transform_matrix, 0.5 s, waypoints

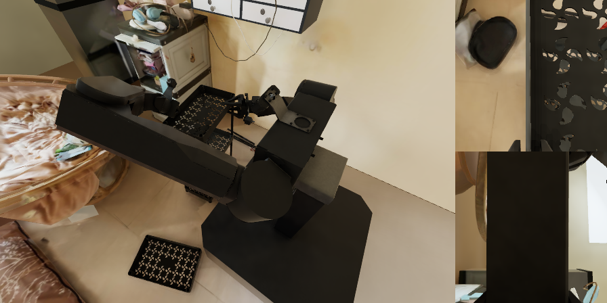R 333 -174 561, 84 55 0, -1 1 100, 40. L 490 -23 568, 9 -65 -76, -99 -13 0, 11. Camera -51 397 1097, 35 -52 -78, -83 -56 0
right matrix: -0.548 -0.007 0.836 0.333 0.836 0.012 0.548 -0.174 -0.014 1.000 -0.001 0.561; gripper: 0.040
left matrix: 0.096 -0.992 0.085 0.490 -0.751 -0.129 -0.647 -0.023 0.653 -0.002 -0.757 0.568; gripper: 0.011

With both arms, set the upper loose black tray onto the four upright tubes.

right matrix: -0.550 -0.003 0.835 0.321 0.835 0.005 0.550 -0.182 -0.006 1.000 0.000 0.562; gripper: 0.092
left matrix: 0.102 -0.991 0.086 0.490 -0.751 -0.133 -0.647 -0.019 0.652 0.001 -0.758 0.590; gripper: 0.062
